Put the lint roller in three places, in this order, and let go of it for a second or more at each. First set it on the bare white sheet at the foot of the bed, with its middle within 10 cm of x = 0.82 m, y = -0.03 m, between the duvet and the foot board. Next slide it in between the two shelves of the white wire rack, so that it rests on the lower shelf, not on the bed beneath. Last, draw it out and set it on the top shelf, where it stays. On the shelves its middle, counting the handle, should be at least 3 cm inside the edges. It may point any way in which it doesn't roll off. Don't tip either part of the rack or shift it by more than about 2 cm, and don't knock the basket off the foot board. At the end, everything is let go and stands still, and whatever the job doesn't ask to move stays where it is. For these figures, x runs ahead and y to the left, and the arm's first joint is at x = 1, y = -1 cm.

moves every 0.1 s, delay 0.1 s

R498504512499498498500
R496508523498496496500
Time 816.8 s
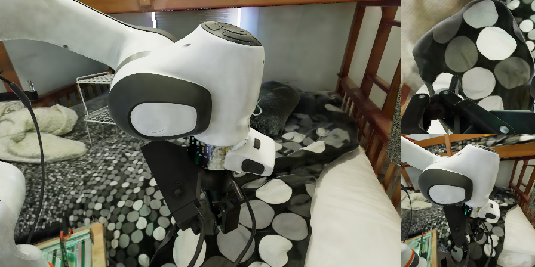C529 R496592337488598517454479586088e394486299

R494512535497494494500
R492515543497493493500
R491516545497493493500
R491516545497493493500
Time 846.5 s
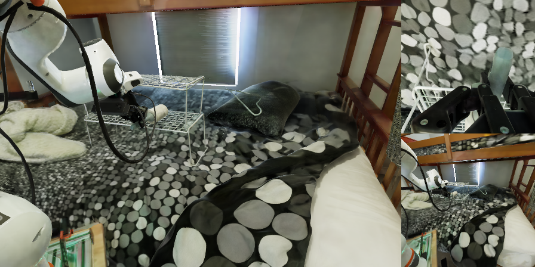C529 R433600459516593532405506532021e415487334

R514505557503497503490
R513507552503497502490
R512508547503497502490
R511508543503497502490
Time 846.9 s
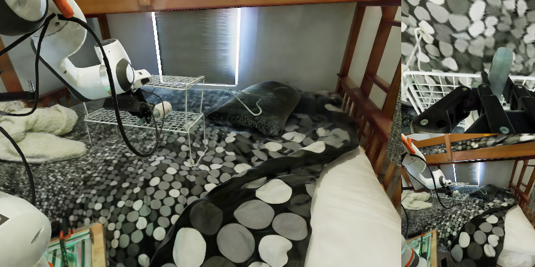C529 R436601470513593534405502530021e418491344

R509506535502498502490
R508509529502498501490
R506511524
R505512521
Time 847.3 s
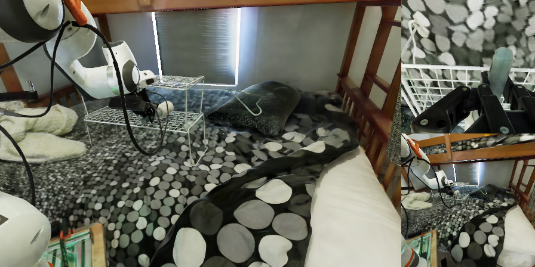C529 R437604476511593534405500530021e420493348

R505512521502498500490
R506511521503498499490
R506510521503498499490
R506510520503498499490
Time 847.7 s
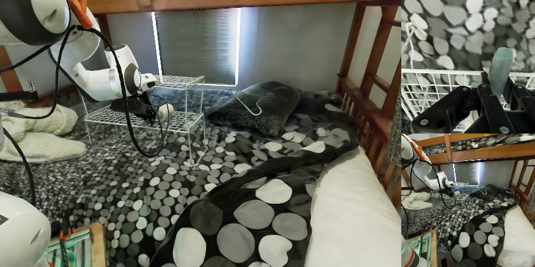C529 R437607476510594533405500530021e421494351

R507509519503498499490
R507506519504498498490
R507504518504498498490
R507503517503498498490
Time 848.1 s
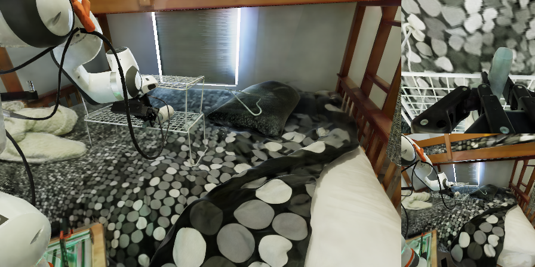C529 R437609477510594533405499530021e422495352

R507503517503498498490
R507502517503498498490
R507502517503498498490
R506503515502498498536
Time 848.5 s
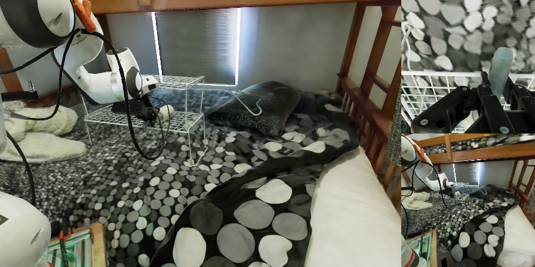C529 R437609478510593534405499530021e422496352

R504502511501499498536
R502501507501499499536
R499500503500500499527
R498500499500500500518
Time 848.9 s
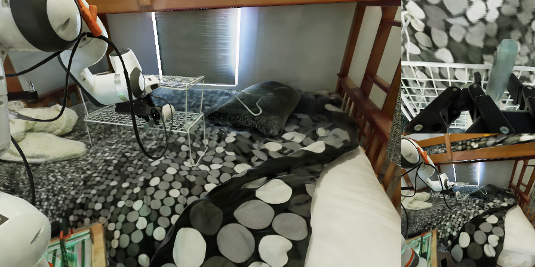C529 R439609482511593536404500528043e423497355

R498500497500500500509
R499500497
R500500497
R500500497
R500500497
R499500497
R499500497
R499500497
R499500497
R499499497
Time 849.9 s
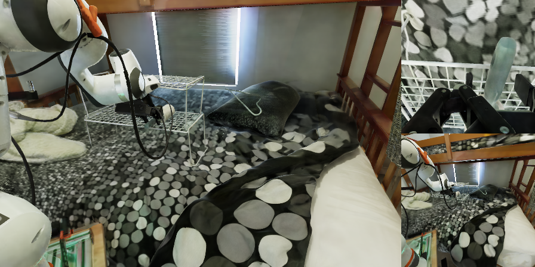C529 R439610482511593536404500528057e423497355

R500499498
R500498498
R500498498
R500498498
R500498499
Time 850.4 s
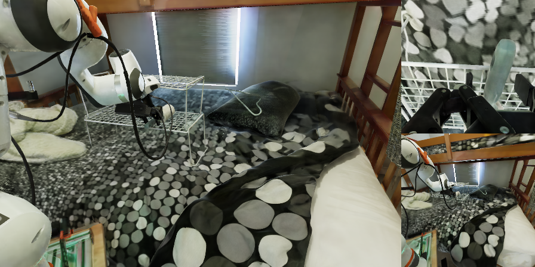C529 R439610482511593536404500528057e423497355

hold
hold
hold
hold
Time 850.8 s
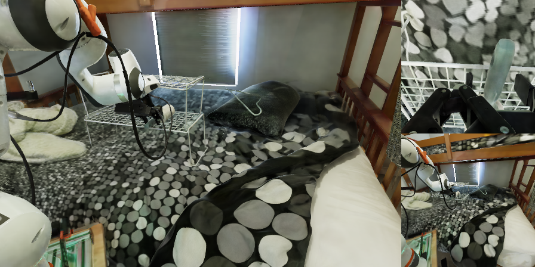C529 R439609481511593536404500528057e423497355

hold
R500502500
R499503500
R499505500
R498506501
R499505502
R499504503
R499503504500500500460
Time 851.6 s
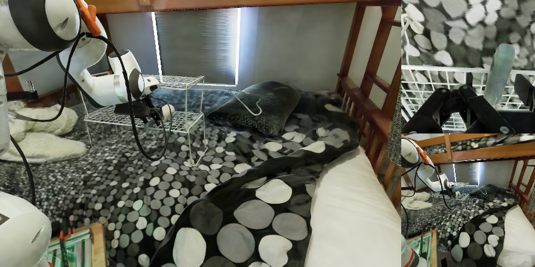C529 R439610480511593536404500528057e423497355

R499503504500500500460
R499503504500500500460
R499503504500500500460
R500503504500500500465
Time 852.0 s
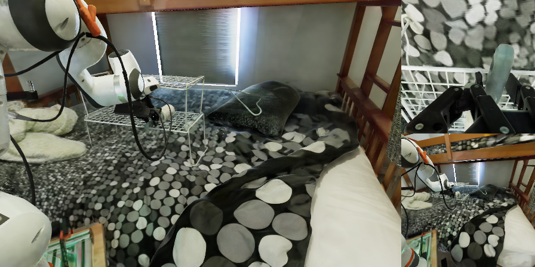C529 R438610480511593536404500529031e422497355

R500502504500500500474
R501502504500500500479
R501502504500500500480
R501502503500499500480
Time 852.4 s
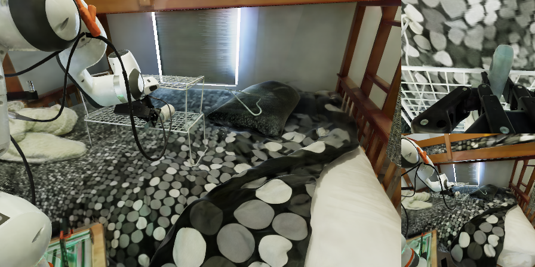C529 R438611481511593536404500529021e422497355

R500502503
hold
hold
hold
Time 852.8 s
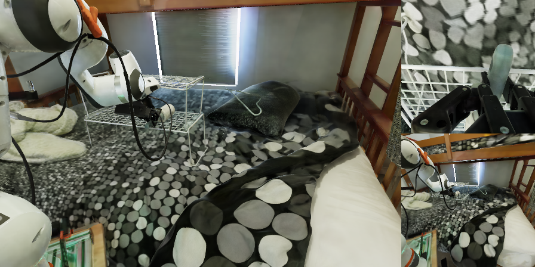C529 R438611482510593536404500529021e423498355

R500495499
R500490498
R500483498
R500476498
R500475498
R499476495
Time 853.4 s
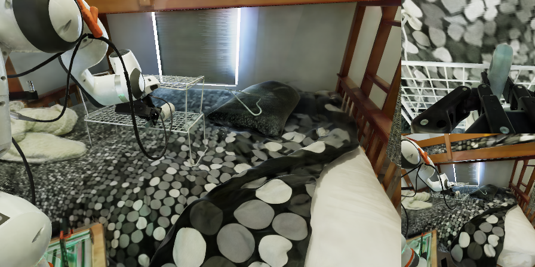C529 R439610483511592537404500528021e423498356

R498480493
R497484492
R497486491
R498487492
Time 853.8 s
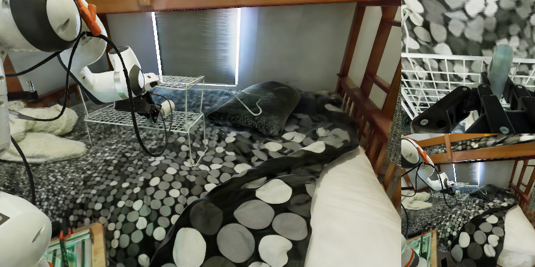C529 R439607483511592537404500528021e422497355

R498487492
R498487492
R498488492
R499491494
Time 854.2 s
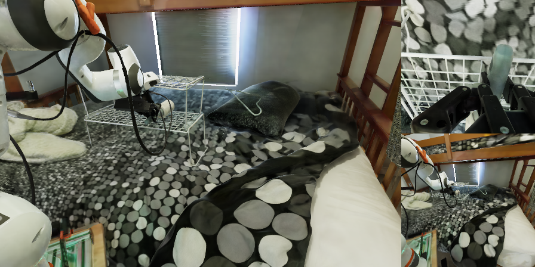C529 R438606483511593536404500528021e422497354

R500496495
R501501496
R500504496
R500504498
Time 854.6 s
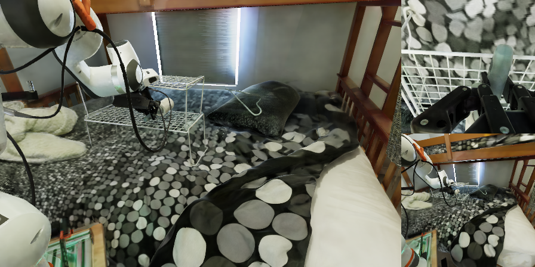C529 R438603482510593536404500528021e422496352

R499502500
hold
R500499502
R500499502
R500499502
R500499502
R500499502
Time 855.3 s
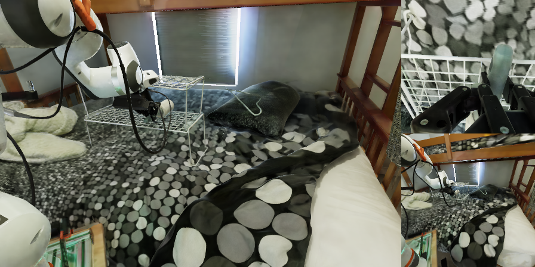C529 R438604481510593535404500528021e422496352

hold
hold
hold
hold
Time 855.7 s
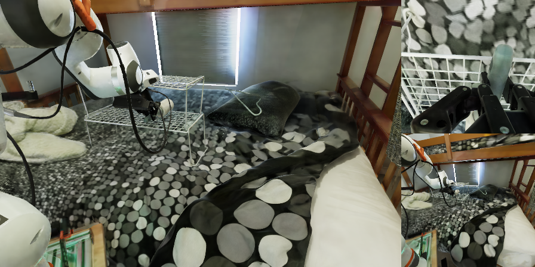C529 R438604481510593536404500528021e422495352

hold
R497499487
R494498475
R490497461
R488494452
R487493447
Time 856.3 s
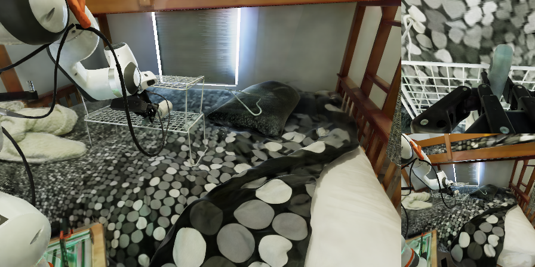C529 R437604476510593536404499528021e420493348

R486492445
R487491444
R487491444
R487491445
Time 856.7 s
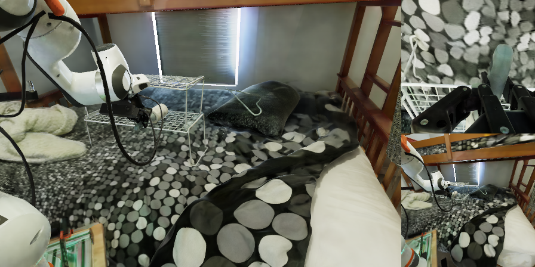C529 R433603462510593536404499528021e416488338

R488491445
R488489446
R488486447
R488478450
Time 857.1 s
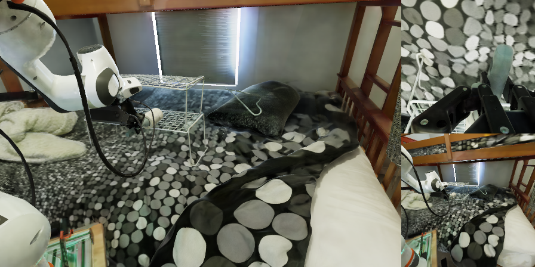C529 R429602448510593535404499529021e411485325

R486471453
R486454458
R488439460
R491425471
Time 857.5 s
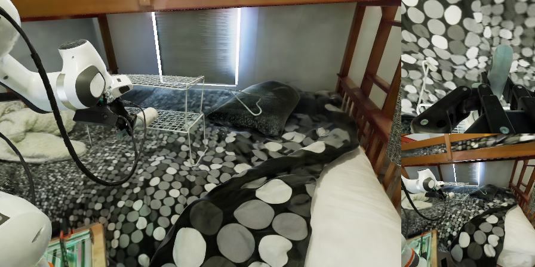C529 R426595436510593536404499529021e405484309

R495416481
R497414491
R499414501
R502425514
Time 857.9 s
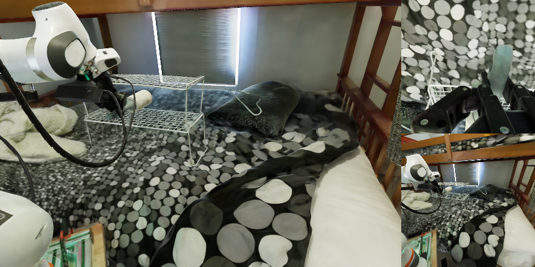C529 R425573430512592537404501529021e401486292

R505436525
R509454536497499502490
R512469544496500502490
R516484552496500502490
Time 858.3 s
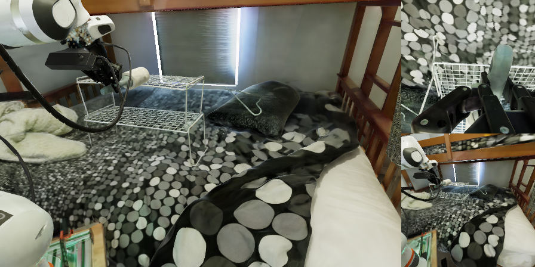C529 R425554435512591539404500529021e400487291

R519493556495500501490
R521499558495500500490
R522501559495500500490
R523502559495500499490
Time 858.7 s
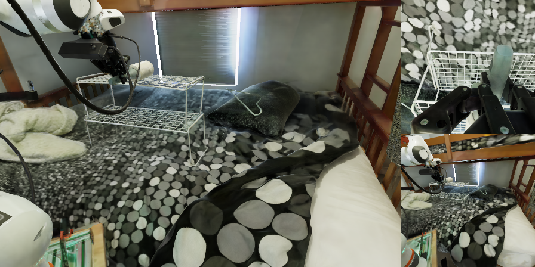C529 R428551447509592539404498529021e404484304

R523502559496500498490
R523502559496500498490
R522502559496500498490
R521502559496500498490
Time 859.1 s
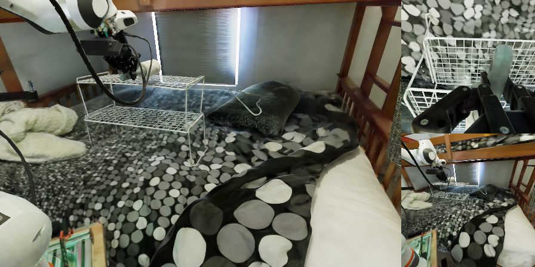C529 R433552461509592538404497528021e409484318

R521503559496500498490
R522503559496501498490
R522504558496501498490
R518503546497501498490
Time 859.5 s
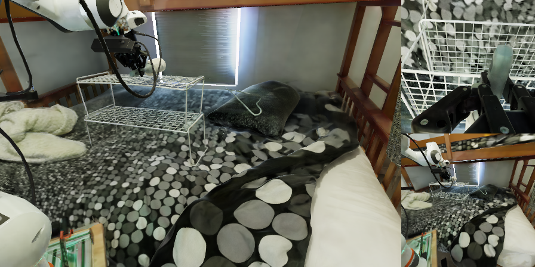C529 R437553475508593537404498527021e414486332

R517506541497502498490
R515508535497502498490
R514508531497502498490
R512511524497502498490
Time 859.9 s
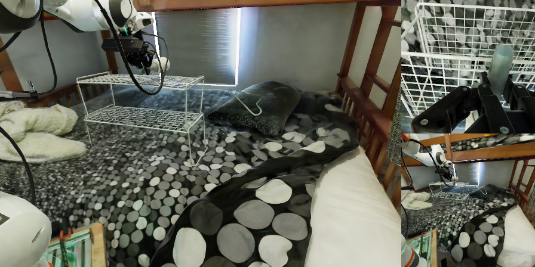C529 R440555485508593537404498526021e417490342

R510514518497502498490
R508514513497502498490
R507513511497502498490
R507511510498503498490
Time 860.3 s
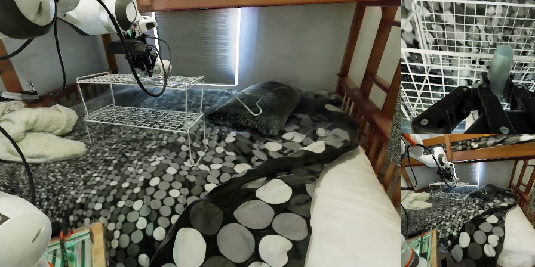C529 R441558488508593536404498526021e419492346

R507511510498503498490
R507511510499503497490
R507510510499502497490
R506508510499502497490
